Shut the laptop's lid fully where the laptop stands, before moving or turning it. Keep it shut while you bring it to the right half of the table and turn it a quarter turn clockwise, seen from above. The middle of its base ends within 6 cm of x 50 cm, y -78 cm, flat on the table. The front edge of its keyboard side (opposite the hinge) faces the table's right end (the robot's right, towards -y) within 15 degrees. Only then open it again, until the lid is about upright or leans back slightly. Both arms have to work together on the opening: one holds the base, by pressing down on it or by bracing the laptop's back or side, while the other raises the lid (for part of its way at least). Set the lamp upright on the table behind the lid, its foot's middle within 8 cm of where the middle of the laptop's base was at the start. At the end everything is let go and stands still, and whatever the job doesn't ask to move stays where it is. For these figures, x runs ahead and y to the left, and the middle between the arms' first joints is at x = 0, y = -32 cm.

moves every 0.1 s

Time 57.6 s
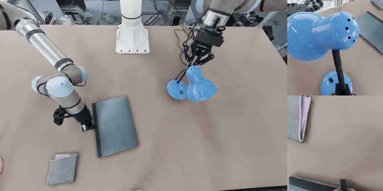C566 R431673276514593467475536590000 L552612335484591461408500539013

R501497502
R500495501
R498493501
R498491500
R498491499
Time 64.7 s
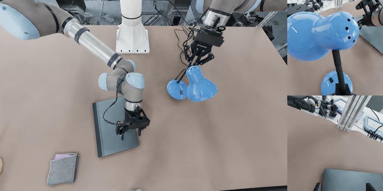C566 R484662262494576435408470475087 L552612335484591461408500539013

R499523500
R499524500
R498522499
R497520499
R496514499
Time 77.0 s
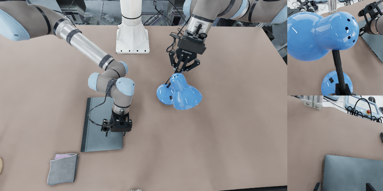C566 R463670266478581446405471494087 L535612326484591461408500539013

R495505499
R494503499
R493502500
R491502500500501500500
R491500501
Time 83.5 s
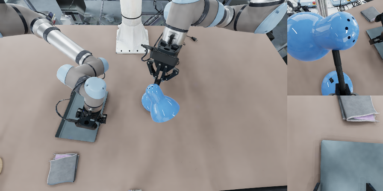C566 R428672283468591475406471515087 L512613314484591461408500539013

R488501504 L493502499
R489501504502502500500 L493501499
R489501504 L493501499
R489501504 L493501499
R489500504 L494501499
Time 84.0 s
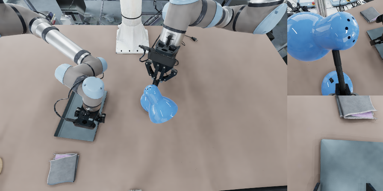C566 R426672284468592477406471516087 L511613314484591461408500539013

R489500504 L494501499
R490500503 L494501499
R490500503501501501500 L495501499
R491500502 L495501500
R491501502 L495501500
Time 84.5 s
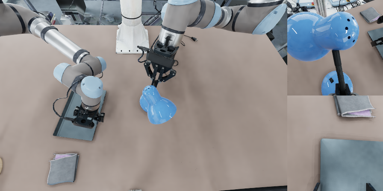C566 R425672286468592478406471516087 L509613313484591461408500539013

R491501502502501500500 L495501500
R491501502 L495501500
R492501502 L496501500
R491501502 L496501500
R491500502 L495501500
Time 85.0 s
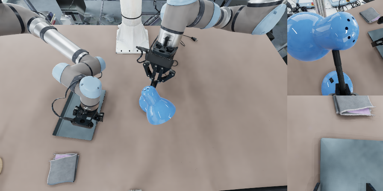C566 R424672286468593479406471516087 L509613313484591461408500539013

R491501502 L495501500
R491501502 L495501500
R491501502 L495501500
R492501502 L496501500
R493500501 L496501501
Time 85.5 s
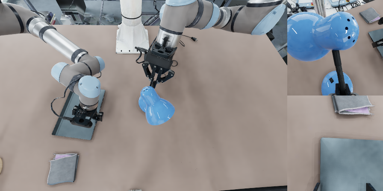C566 R423672287468593479406471516087 L508613312484591461408500539013

R493500501 L497501501
R494500501 L497501501
R495501500 L498501501
R495501500 L498501501
R495501500
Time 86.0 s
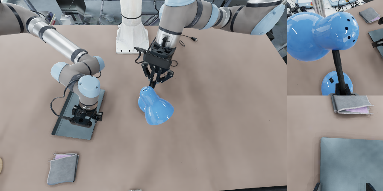C566 R422672287468593479406471516087 L507614312484591461408500539013

R495501500
R495501500
R495501500
R495501500
R495501500
R495501500
R495501500
R493501500501501501500 L498499499
R491500500 L495500497
R488500500 L493500496
R486500500502502501500 L491500495
R485500500 L491500495
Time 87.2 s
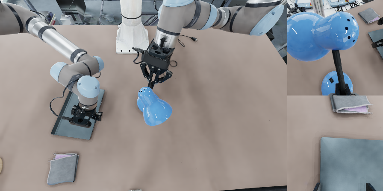C566 R421672288468593480406471516087 L505614312484591461408500539013

R484500500 L490500495
R484501501 L490501496
R484501502501501500500 L490501496
R484501502 L491501496
R485501503 L491501496
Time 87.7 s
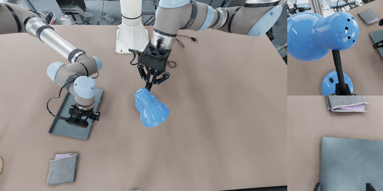C566 R418672288468593482406471517087 L503614310484591461408500539013

R485500503502501500500 L491500496
R485500504 L491500496
R485500504 L491500496
R486500505 L491500496
R486500505502501500500 L491501496
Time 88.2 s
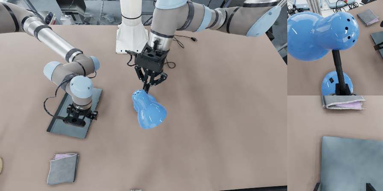C566 R415672289468593483406471517087 L500614309484591461408500539013

R486500505 L491501496
R486500505 L491501497
R486500506502501500500 L491501497
R487500506 L491500497
R487500506503501500500 L491500496
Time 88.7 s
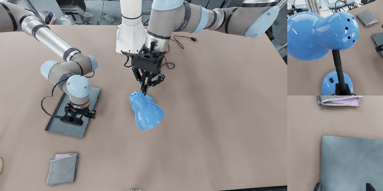C566 R413672291468594485406471517087 L498614308484591461408500539013

R487500507 L491500496
R487500507 L491500496
R487501507502500500500 L491501496
R487501507502500500500 L491501496
R487501507503500500500 L491501496
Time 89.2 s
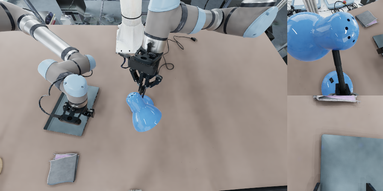C566 R411672293469594487406471517087 L496614307484591461408500539013

R487500507 L491500497
R487500507 L491500497
R487500508502501500500 L491500497
R487500508502501500500 L491500497
R487500508503501500500 L491501496
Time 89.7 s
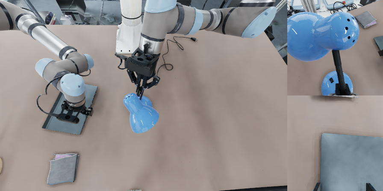C566 R408672296469594489406471516087 L493614305484591461408500539013

R487500508 L491501496
R487500508 L491501496
R487500508503500500500 L491500496
R487500508 L491500497
R487500508 L491500497
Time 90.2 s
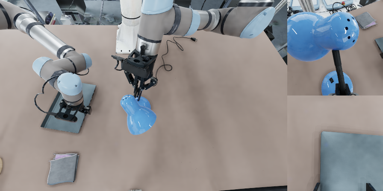C566 R406672298469595492406471515087 L491615304484591461408500539013

R488500508503499500500 L491500497
R488501508 L491500496
R488501509 L491500496
R488500509503500500500 L491500496
R488500510 L491500496
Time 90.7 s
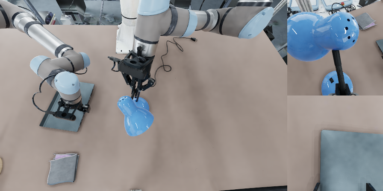C566 R404672301470595494405471514087 L488615303484591461408500539013

R488500511503500500500 L491501497
R488500511 L491500497
R488500511503499500500 L493500498
R488500511503499500500 L495500499
R488501512503499500500 L497500499
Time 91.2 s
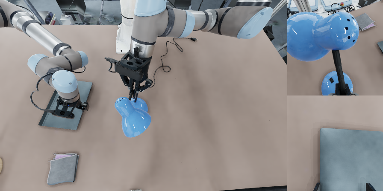C566 R401672304470595496405471512087 L486615302484591461408500539013

R488501512503499500500 L498500500
R488501512503499500500
R488501512503499500500
R489501512503499500500
R489501513503499500500
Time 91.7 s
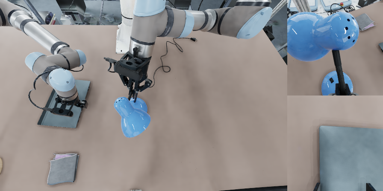C566 R399672307471596498405471511087 L486615302484591461408500539013

R489501513503499500500
R489501513503499500500
R489501513503499501500
R489501513503499501500
R489501513503499501500
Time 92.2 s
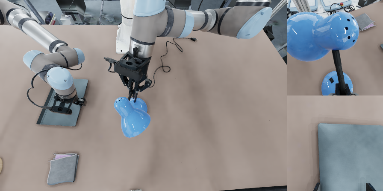C566 R397672311471596501405471509087 L486615302484591461408500539013

R489501513503498500500
R489501512
R488501512
R488501511501498500500
R489501510
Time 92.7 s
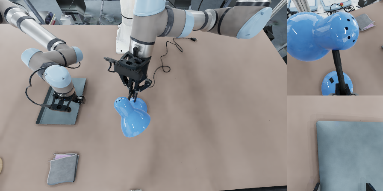C566 R395672314471596502404471506087 L486615302483591461408500539013

R491501508500498501500
R491501507
R491501507500498501500
R491501506
R491501506
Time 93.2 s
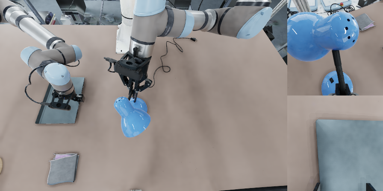C566 R393673316471596501404471504087 L486615302484591461408500539013

R491501506500498500500
R492501505
R492501505
R493500505500498501500
R493500504
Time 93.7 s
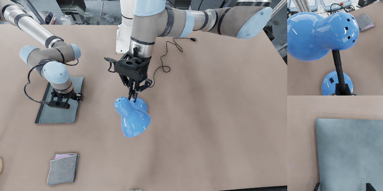C566 R392673317471596501404471503087 L486615302484591461408500539013

R493500504
R493500504
R493500504
R494500503501499500500
R494501503
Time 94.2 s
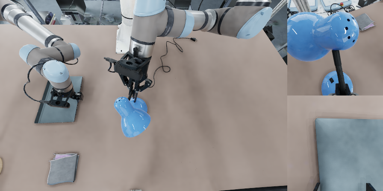C566 R391673318471596500404471502087 L486615302484591461408500539013

R494501503
R494501503
R494500503500499500500
R493500504
R493500503
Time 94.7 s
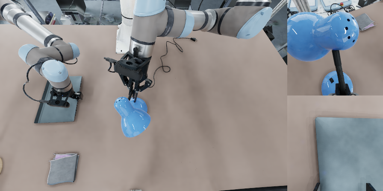C566 R390673319471596501404471501087 L486615302484591461408500539013

R495500502
R496500502
R496500501
R497500501
R497500501
R497500500
R498500500
R498500500
R498500500
R498500500
R498500500
R498500500
R498500500
R498500500
R498500500
R496500499
R494500498
R491500498500499501500
R489500499
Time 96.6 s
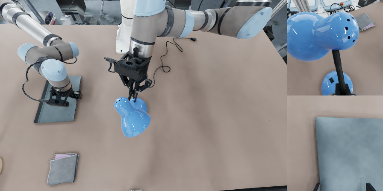C566 R389673319471596500404471500087 L486615302484591461408500539013

R491500499
R494500499
R499499499
R503498499
R504495499
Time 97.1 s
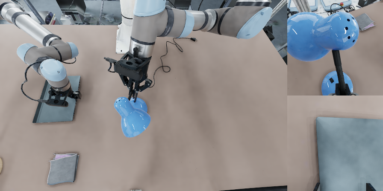C566 R388673319470596500404470499087 L486615302484591461408500539013

R504492499
R505490499
R505490499
R504489499
R503489498
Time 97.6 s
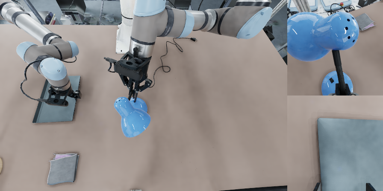C566 R388671320470595500405470499087 L486615302484591461408500539013

R502490499
R502490498
R502491499
R501492499
R501493499
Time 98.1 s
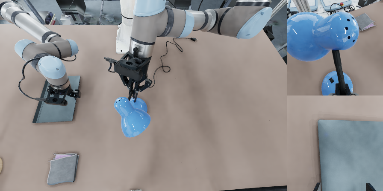C566 R389668320470595500405470499087 L486615302484591461408500539013

R501494499
R501494499
R501495499
R500495499
R500495499
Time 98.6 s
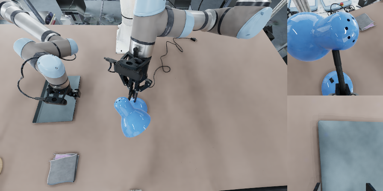C566 R389667320470595500405470499087 L486615302484591461408500539013

R500495498
R500494499
R500494499
R500494499
R500495499
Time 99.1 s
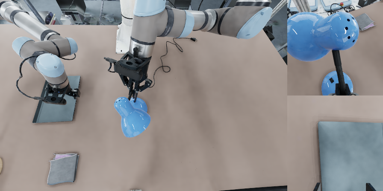C566 R389665319470595500405470499087 L486615302484591461408500539013

R500495499
R500496499
R500497499
R500498499
R500498499
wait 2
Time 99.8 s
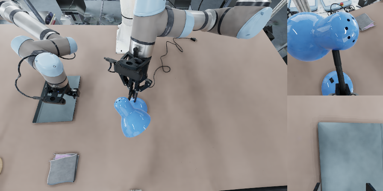C566 R389664319470595500405470499087 L486615302484591461408500539013

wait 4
R495498501500499496500 L501506500499500497490
R490496503500499492500 L501512499499499494490
R488495503500499490500 L501515499498499492490
R485493504500499487500 L500516501499499492490
R483492505501499486500 L500514501499499493490
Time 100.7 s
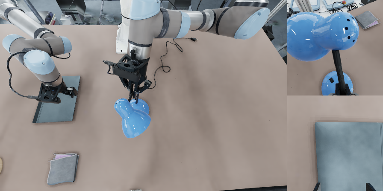C566 R386663320476597500403476499087 L486617302488591460408505538013

R482491505501499485500 L500513501499499494490
R484492504501499487500 L500510501499499496490
R484492504500499487500 L500508501
R483491505500499486500 L499506501
R482491505500499485500 L499505501
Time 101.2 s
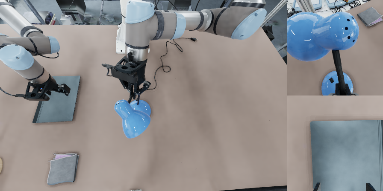C566 R381661321492600501400492498087 L487620302493591459408509537013

R484492505500499487500 L499504501
R484492505501499487500 L499504501
R483491505501499487500 L499504501
R482491505501499486500 L499505501
R483493504501500487500 L499504501
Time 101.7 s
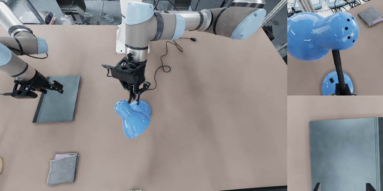C566 R376658323506600501400506497087 L487621302493591459408510537013

R482492504500500487500 L499504501
R482492505500500486500 L500503501
R481491505500500485500 L500503501
R483493505501499487500 L500502502
R482492505501499487500 L500502502500500500535
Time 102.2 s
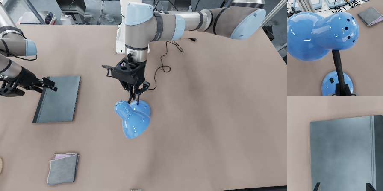C566 R371655324521598501402521496087 L486621302493591459408510537013

R482492505501499487500 L500502502500500500535
R480491505501499486500 L500502501500500500535
R483493505500500488500 L500502501500500500535
R482492505500500487500 L501502501500500499526
R482492505501500486500 L501501500500500499512
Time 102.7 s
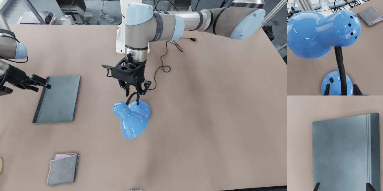C566 R366653325534594502406534496087 L486622302493591458408510537048

R480491505501499485500
R483493505501499487500
R482492505501499487500 L501494502
R482492505501499487500 L500489504
R482492505501500487500 L500484506
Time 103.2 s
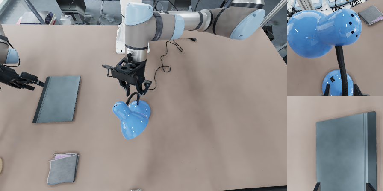C566 R360650326547588503412547495087 L487622303494591459408511537048

R483492505500500488500 L500482507
R486493504500500489500 L500481507
R488494503500500491500 L500482506
R489495503500499492500 L500483506
R491496502500499493500 L500484505
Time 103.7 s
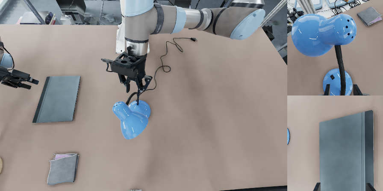C566 R356648328556583504418556495087 L487617305494591459408511537048

R492496502500499494500 L500485504
R493497501500500494500 L500486504
R495497501501500495500 L500487503
R496498501501500497500 L500488502
R498499500 L500489502
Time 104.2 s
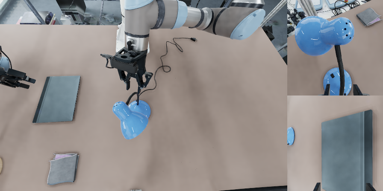C566 R354647328561579504421561495087 L487614306494591459408511537048

L500489501
L500490501
L499491501
L499491501
L499492501
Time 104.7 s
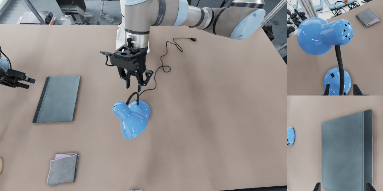C566 R354647328561579505421561495087 L487612307494591459408511537048

L499492501
L500492500
L500493500
L500493500
L500493500
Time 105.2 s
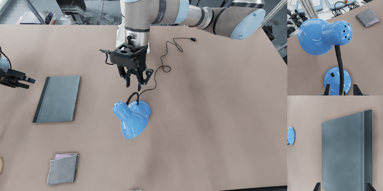C566 R354647328561579505421561495087 L487611308494591459408511537048

L500493500
L500493500
L499493500
L499492500
L499493500
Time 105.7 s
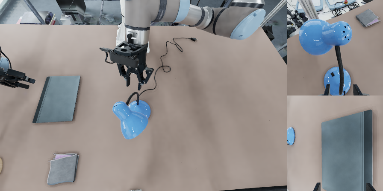C566 R354647328561579504421561496087 L488610308494591459408511537048

L499494500
L499495500
L500496499
L500496499
L500497499
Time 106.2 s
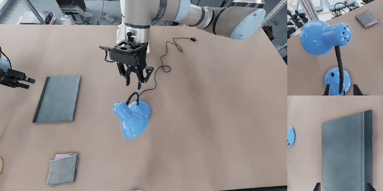C566 R354647328561579504421561495087 L487609308494591459408511537048

hold
hold
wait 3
L495504500501500501500
L480510500502498503500
L458520502504497507500
